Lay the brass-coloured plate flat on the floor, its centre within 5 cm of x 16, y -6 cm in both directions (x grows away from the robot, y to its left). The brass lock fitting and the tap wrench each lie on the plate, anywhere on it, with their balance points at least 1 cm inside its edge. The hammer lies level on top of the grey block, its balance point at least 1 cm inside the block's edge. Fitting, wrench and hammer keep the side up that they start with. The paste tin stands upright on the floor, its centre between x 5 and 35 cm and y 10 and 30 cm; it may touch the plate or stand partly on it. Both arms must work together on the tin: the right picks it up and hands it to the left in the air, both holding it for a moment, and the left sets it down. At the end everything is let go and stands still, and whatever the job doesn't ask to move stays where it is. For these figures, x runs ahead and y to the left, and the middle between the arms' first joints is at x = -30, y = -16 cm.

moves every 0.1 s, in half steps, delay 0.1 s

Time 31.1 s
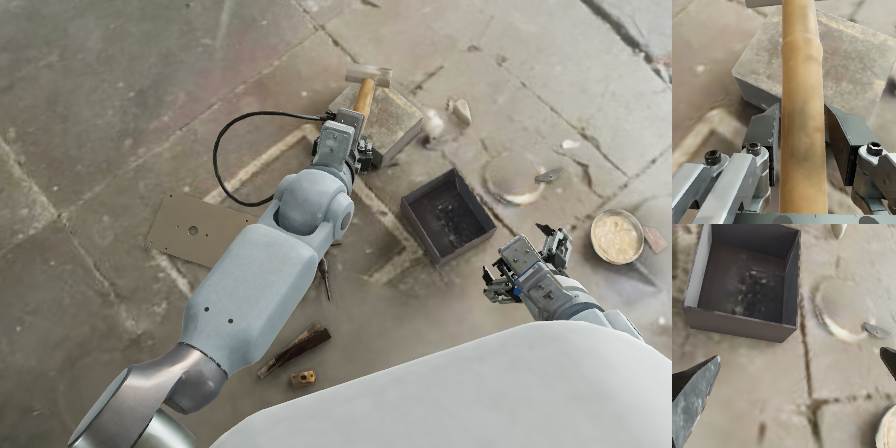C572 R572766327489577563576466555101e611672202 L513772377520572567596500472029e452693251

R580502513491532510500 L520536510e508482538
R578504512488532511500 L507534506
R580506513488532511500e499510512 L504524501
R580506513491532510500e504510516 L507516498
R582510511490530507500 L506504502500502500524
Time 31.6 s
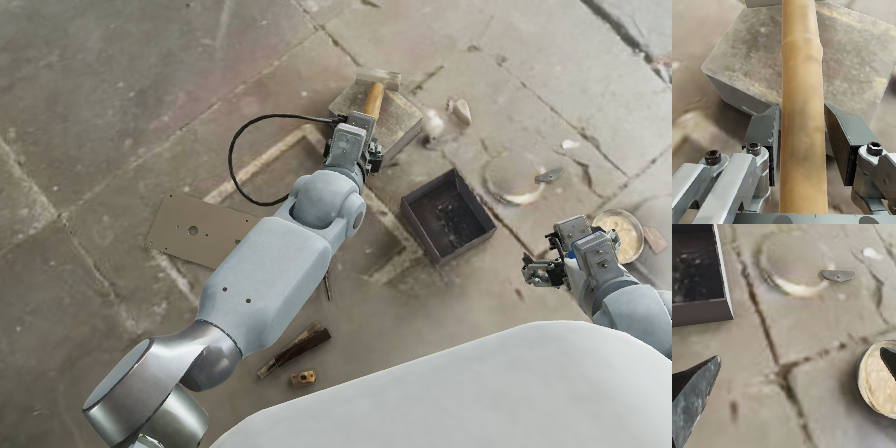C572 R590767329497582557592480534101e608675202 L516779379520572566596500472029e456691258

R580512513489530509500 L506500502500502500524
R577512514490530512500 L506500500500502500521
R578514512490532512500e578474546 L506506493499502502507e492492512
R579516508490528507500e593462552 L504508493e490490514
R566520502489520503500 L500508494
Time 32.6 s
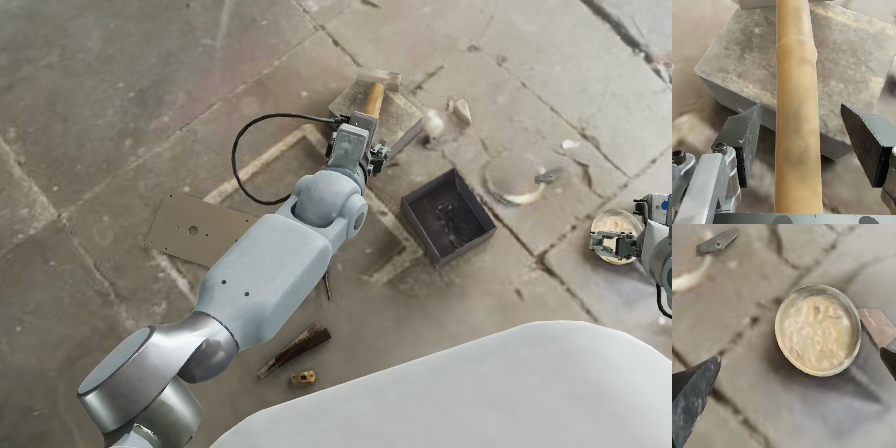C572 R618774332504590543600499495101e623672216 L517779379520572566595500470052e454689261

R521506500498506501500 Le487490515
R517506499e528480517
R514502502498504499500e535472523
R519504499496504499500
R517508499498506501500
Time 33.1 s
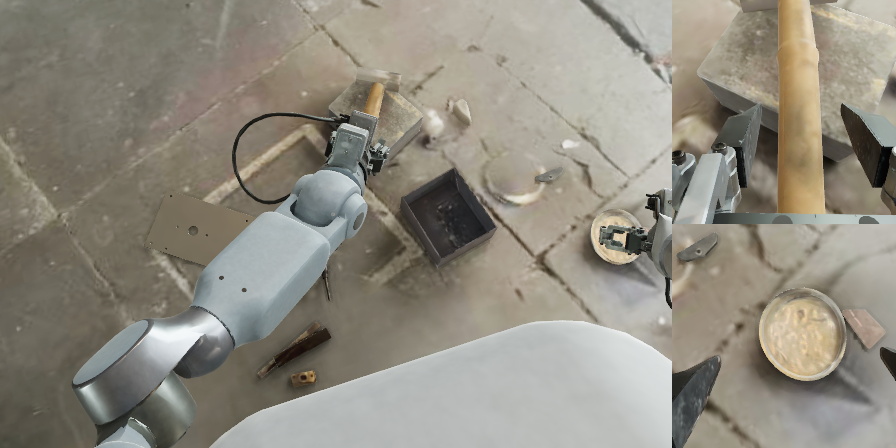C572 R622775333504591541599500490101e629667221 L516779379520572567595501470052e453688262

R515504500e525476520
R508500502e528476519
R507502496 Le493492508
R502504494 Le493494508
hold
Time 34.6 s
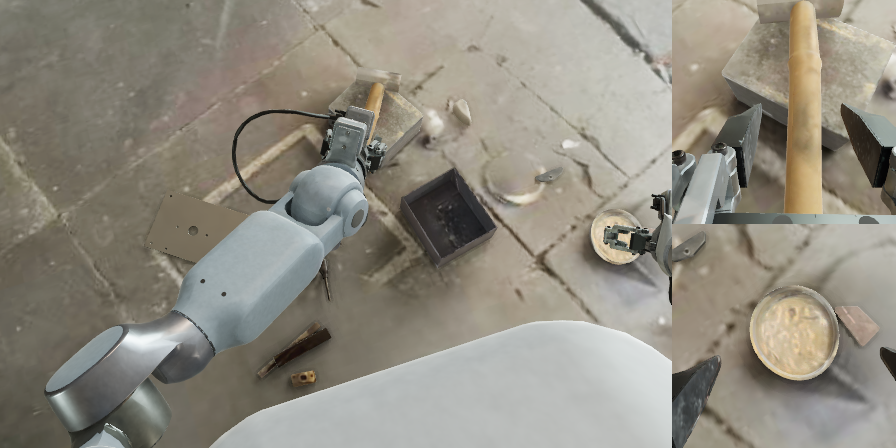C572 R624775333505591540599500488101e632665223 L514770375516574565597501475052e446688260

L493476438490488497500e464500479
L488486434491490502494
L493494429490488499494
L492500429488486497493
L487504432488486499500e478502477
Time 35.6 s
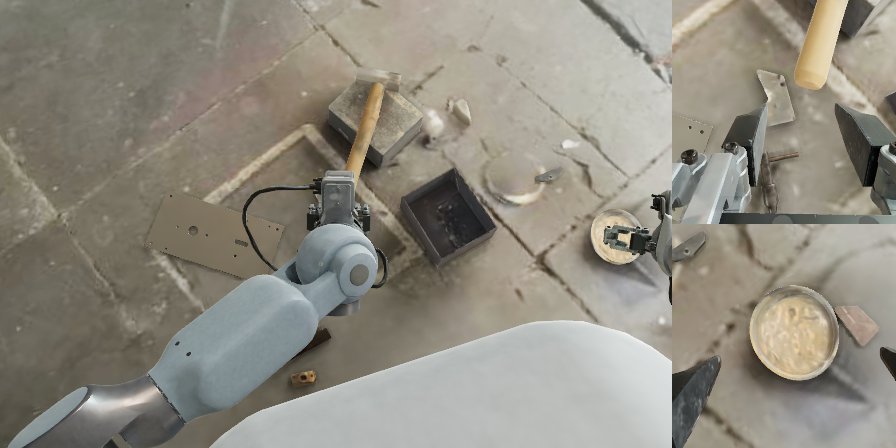C572 R624775333505591540599500488101e632665223 L504770343500586552600499501044e436692245

L485522435490486499500e484498485
L492512462494494500500
L499514466494494498500
L494518465494492500500
L491522460494492500500
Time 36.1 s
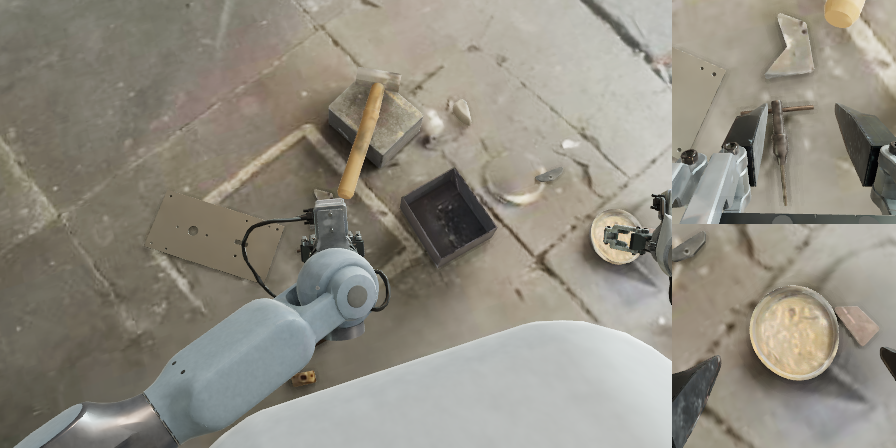C572 R624775333505591540599500488101e632665223 L501774331496589545599499511044e435692241

L496512478e490496499
L497510482496496499500e491496504
L496508484
L497510482498498499500
L497512480496498499500
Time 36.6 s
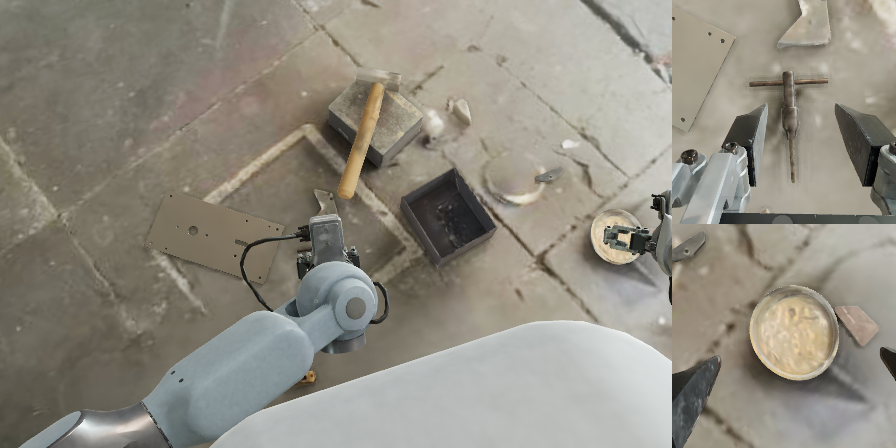C572 R624775333505591540599500488101e632665223 L499778326494590542599500515044e434693239

L501510484496496499500
L499506489
L499506489
L499506489498498499500
L499506489
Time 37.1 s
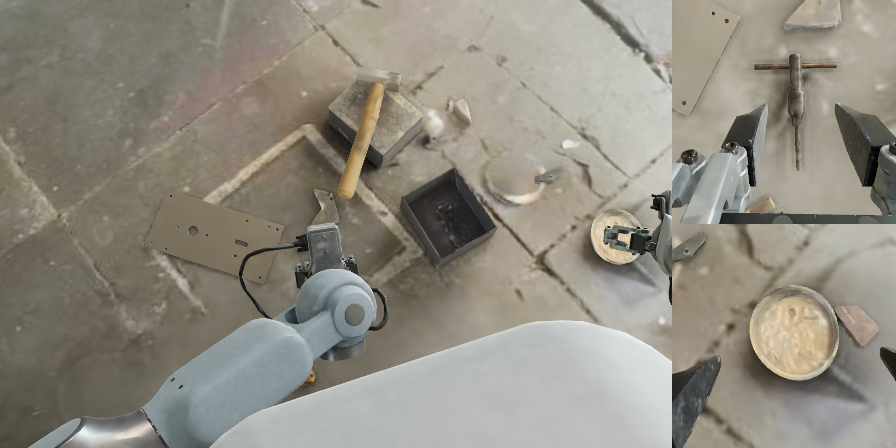C572 R624775333505591540599500488101e632665223 L498780322493591541598500517044e434693237

L502504494
hold
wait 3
L501510502
L501520504
L499538510499498502500
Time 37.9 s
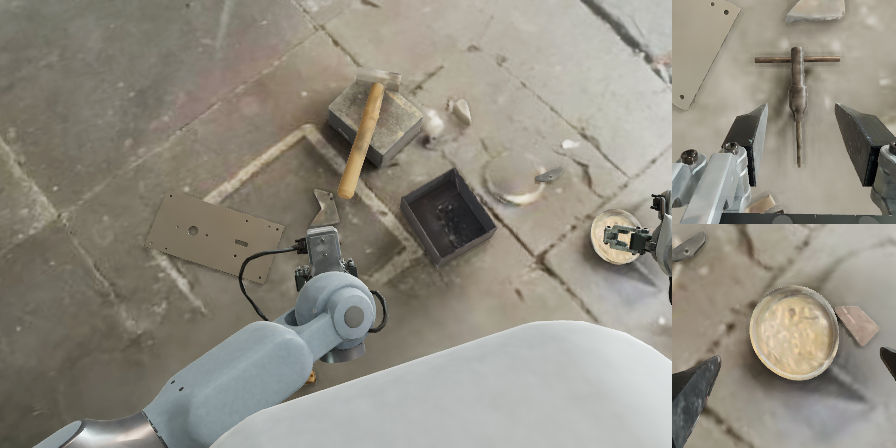C572 R624775333505591540599500488101e632665223 L498782322493591540598500518044e434693237

L498552514
L496556513
L493554510
L496538507
L496524505
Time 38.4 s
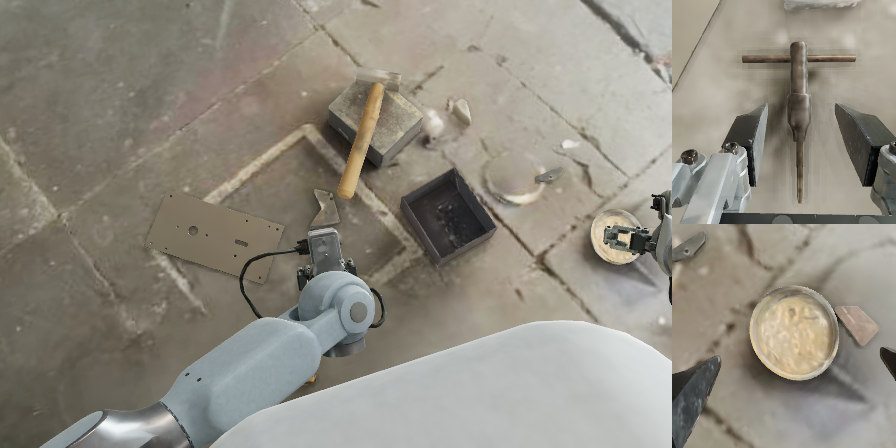C572 R624775333505591540599500488101e632665223 L498793324493591540598500519044e438694239

L498510506500500500460
L501502504500500500460
L501498502502500501467
L501498502500500500484
L502498501500500500484
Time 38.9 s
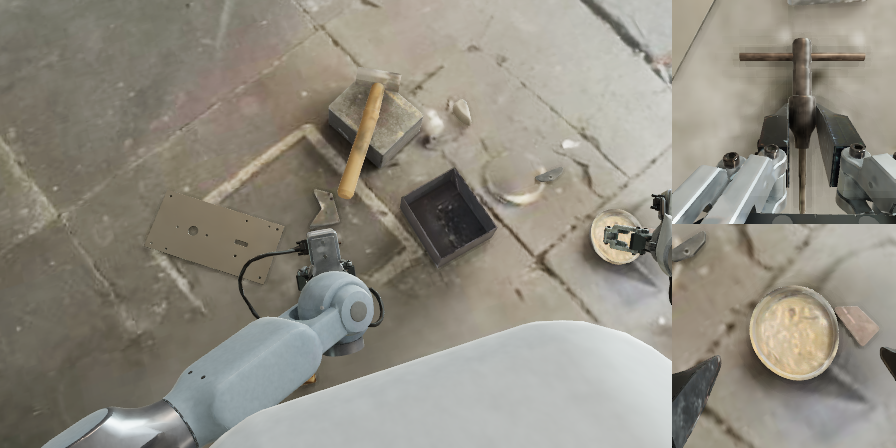C572 R624775333505591540599500488101e632665223 L497796325492591540598500519017e439694240

L502498501500500500484
L501476502
L501454502
L503436505
L503428505
L505452506
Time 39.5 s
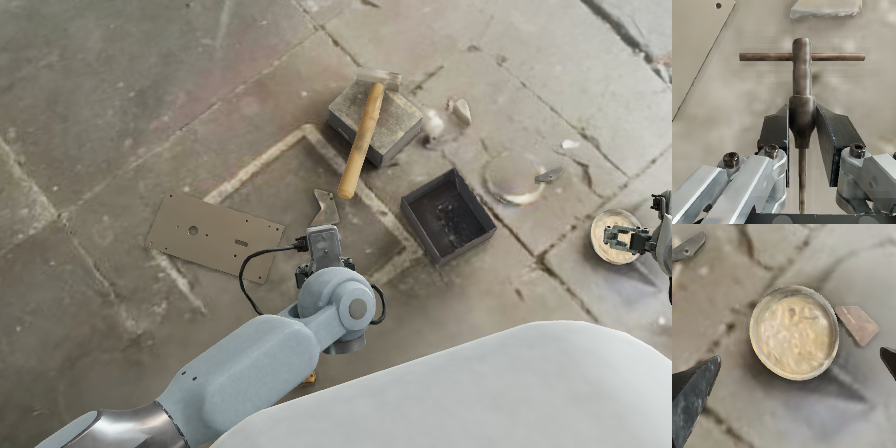C572 R624775333505591540599500488101e632665223 L497788324491592539598501519017e437694239

L505480506
hold
hold
hold
hold
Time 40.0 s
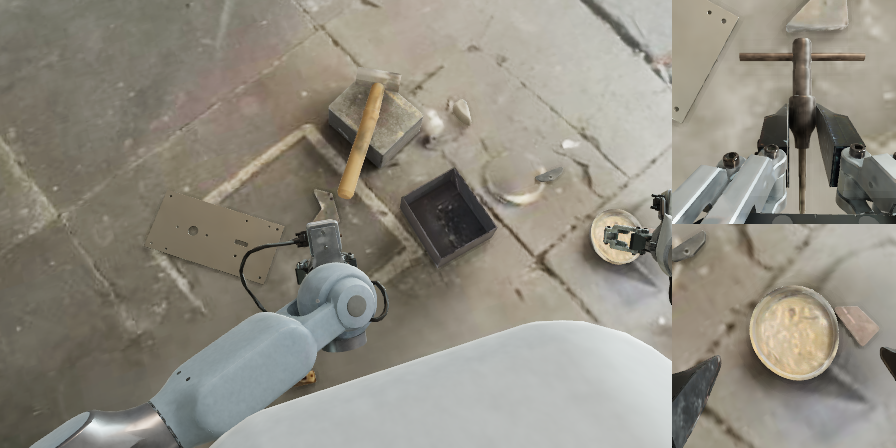C572 R624775333505591540599500488101e632665223 L498784325492591540598500519017e435693239

L493500504
L486500506500504500490
L469502512500508500490
L456502514500512500490
L443504519502514501490
L438504521502516501490
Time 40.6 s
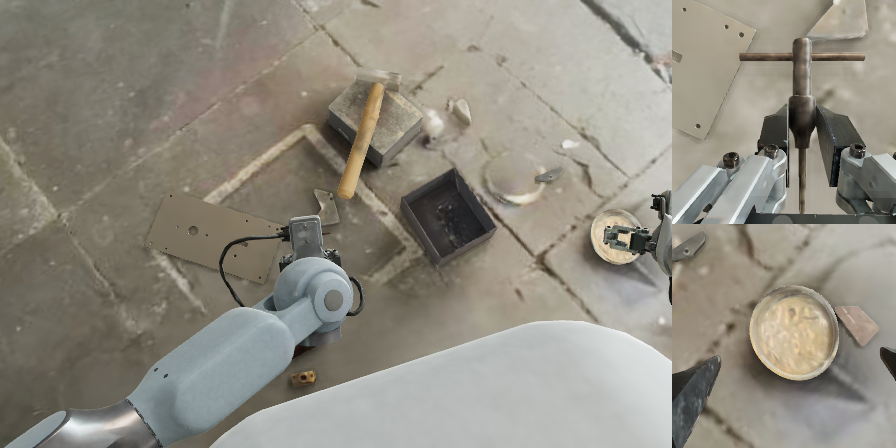C572 R624775333505591540599500488101e632665223 L491784327495592540599500513017e429690239

L435504523499516502490
L435504525499516502490
L433504524502516501490
L429508521501516502490e446454520
L430508519499516502490e449452525
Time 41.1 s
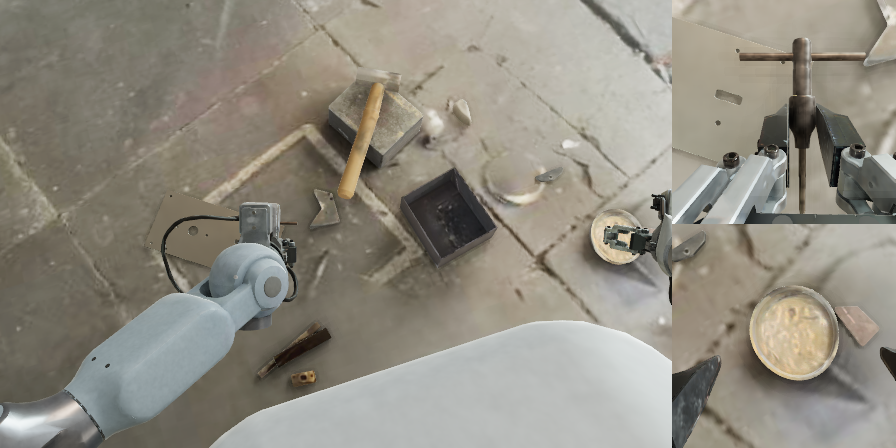C572 R624775333505591540599500488101e632665223 L475785333502591541600499498017e417683241

L431504524499516502490
L427506522501516502490
L429508521501516502490
L428510519499516502490e469456522
L427508521499516502490e471456527
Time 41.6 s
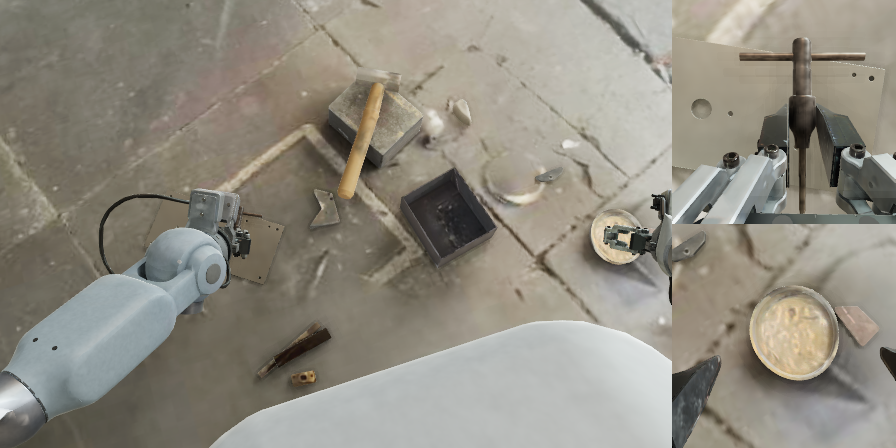C572 R624775333505591540599500488101e632665223 L460786338508591540599499483017e407673244

L426506524501514504490
L436508519501512504490
L457508512499508502490
L466514509499506502490
L472518509500506500490
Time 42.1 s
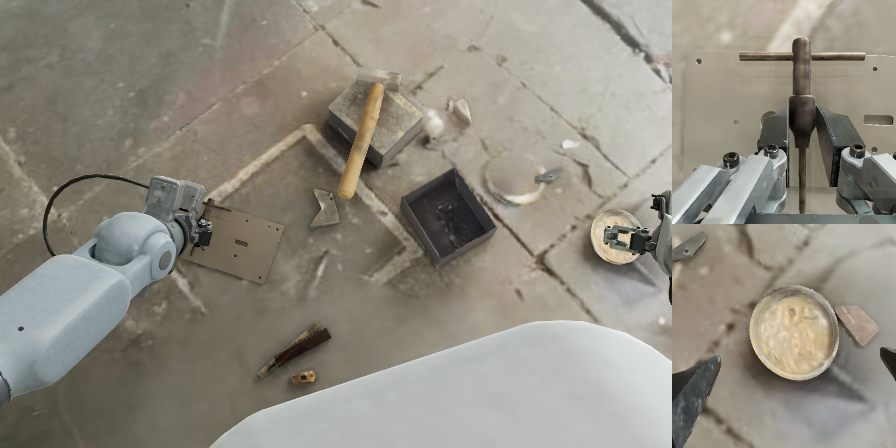C572 R624775333505591540599500488101e632665223 L447788342511591539596500472017e402666249

L475518507500506500490e500488521
L484510506e499486518
L491512504
L500516500
L498518499
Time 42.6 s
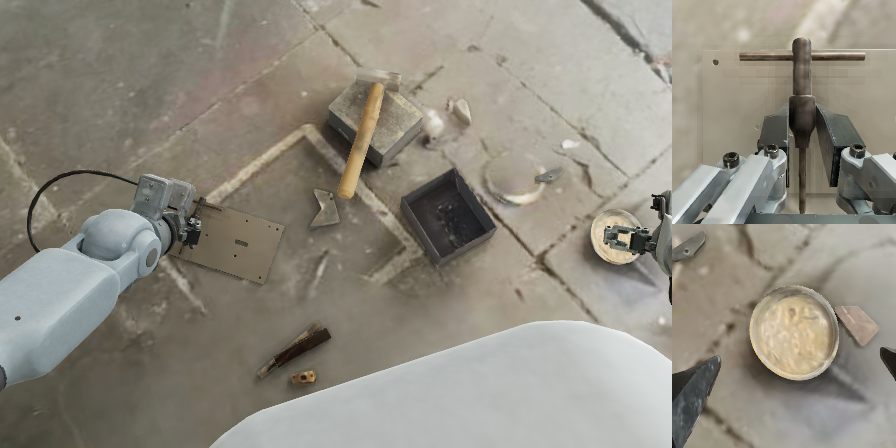C572 R624775333505591540599500488101e632665223 L443791343513591539595500470017e403664252

L497518497
L499512498
L501512498
L502514499
L501512498500500500524
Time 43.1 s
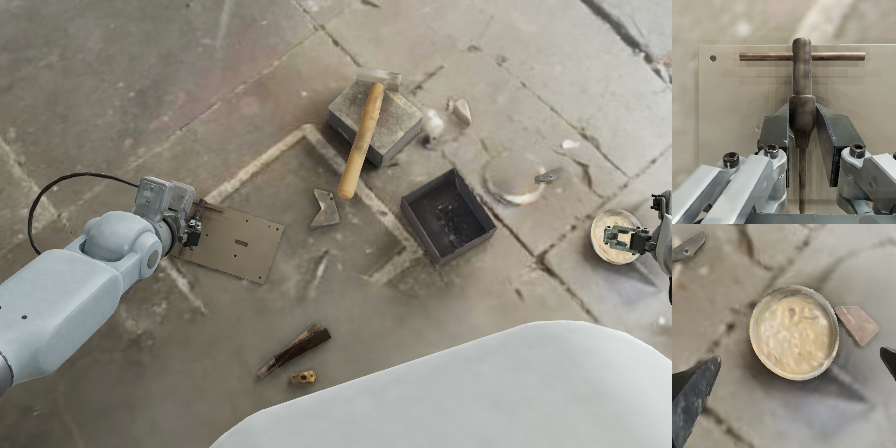C572 R624775333505591540599500488101e632665223 L442794344512591539595500470017e404665253

L499508496500500500524e502496509
L501504498500502500520e500494508
L500502500499502502506
hold
hold
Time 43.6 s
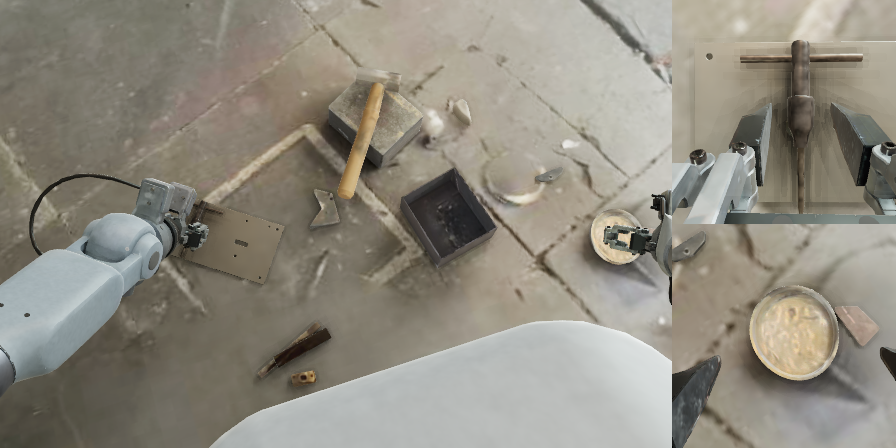C572 R624775333505591540599500488101e632665223 L442795343512591539595500469039e404665253

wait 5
L499490498
L500480500
L504464495500502500500
L509452490501506498500
L521454477502512499500
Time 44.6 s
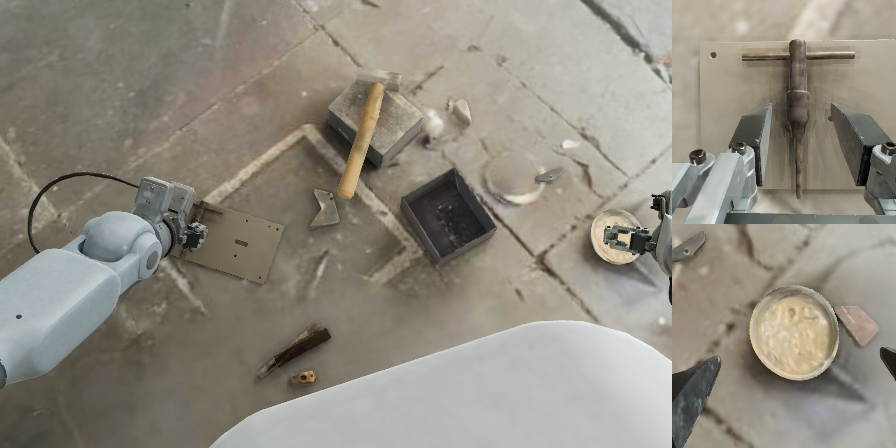C572 R624775333505591540599500488101e632665223 L443791342512592538595500468039e402663252

L528462467502516501500
L542480448498520499500
L544488442501524498500
L546494436501526498500
L542496435498524499500
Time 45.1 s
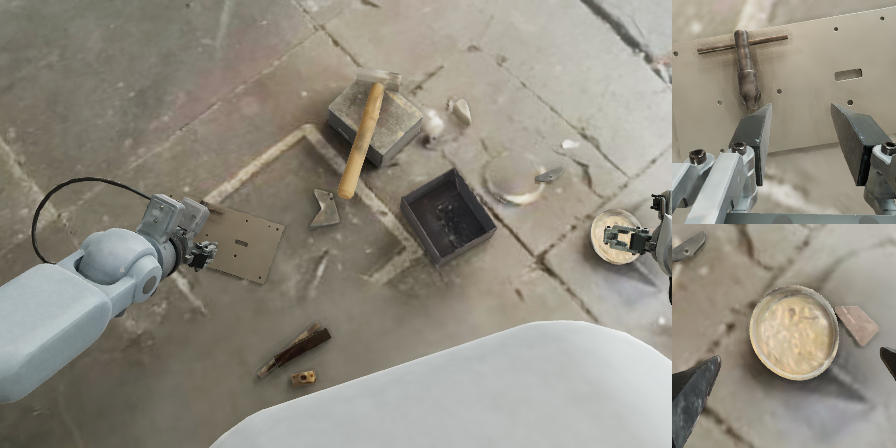C572 R624775333505591540599500488101e632665223 L450784332518591536588501453039e396657248

L544494440498524499500
L544494440501526498500
L543494438501526498500
L542494435500524500500
L543494439500524500500
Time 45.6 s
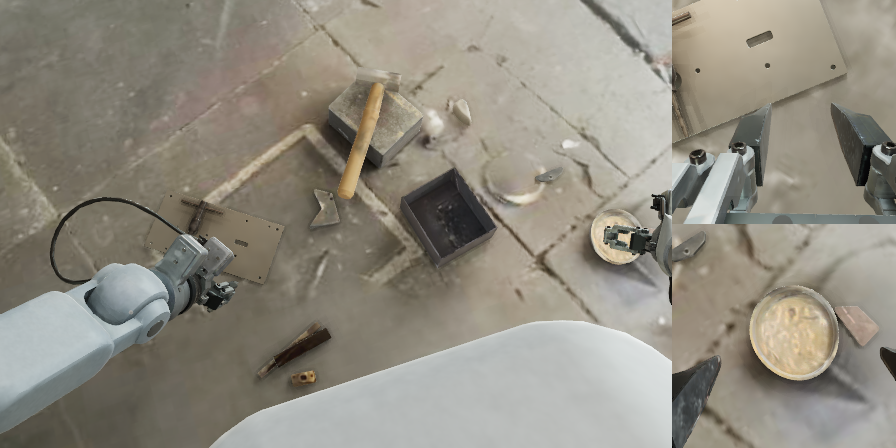C572 R624775333505591540599500488101e632665223 L459784318525591532577501436039e393655245

L545494438499524498500
L543494438499524498500
L541494439500524500500
L543494438500524500500
L543494438501524498500
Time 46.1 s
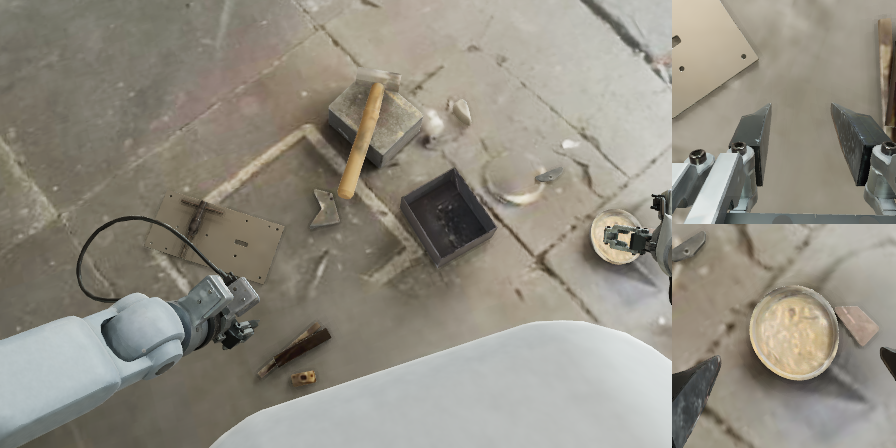C572 R624775333505591540599500488101e632665223 L471783301532591525560501420039e392653244

L542494435498524499500
L539494436498524499500
L528494462501516498500
L525496465501514498500
L525496465500514500500
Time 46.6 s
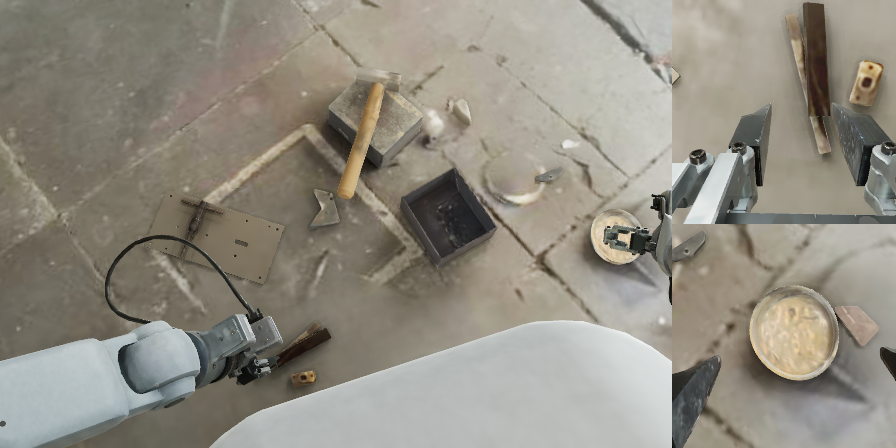C572 R624775333505591540599500488101e632665223 L479782288536591519545501410039e392652244

L528496460498514499500
L519496476498510499500
L514496481500508500500
L513496483500508500500
L514498479500508500500
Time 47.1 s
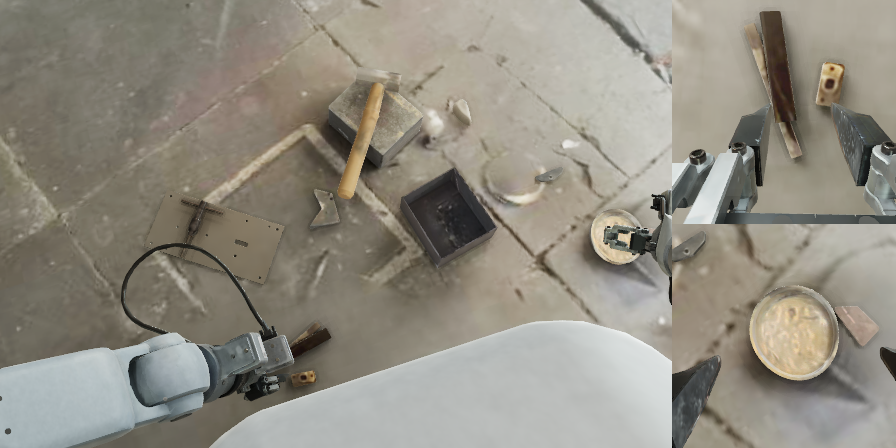C572 R624775333505591540599500488101e632665223 L483782282537592515536500407039e392652246

L511498484500506500500
L510498486500506500500
L509498490
L510496488501504498500
L508498488500506500500e502494513
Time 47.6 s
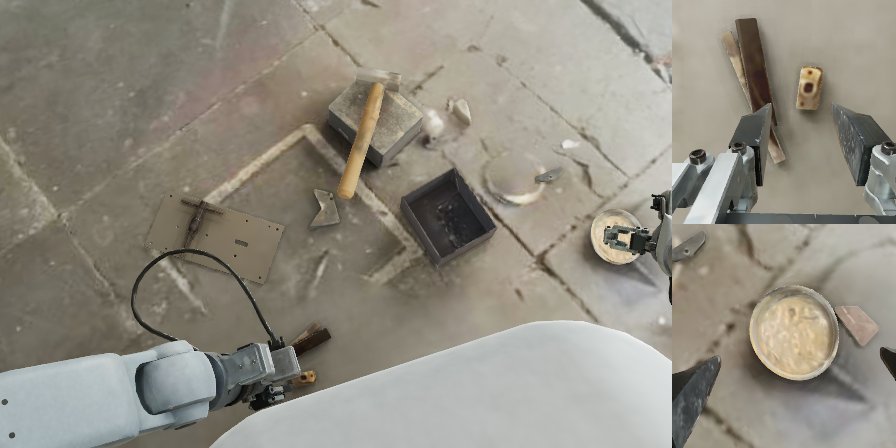C572 R624775333505591540599500488101e632665223 L486781278538592513531500405039e393652246

L508498488e502494515
L506496495
L503498497
hold
hold
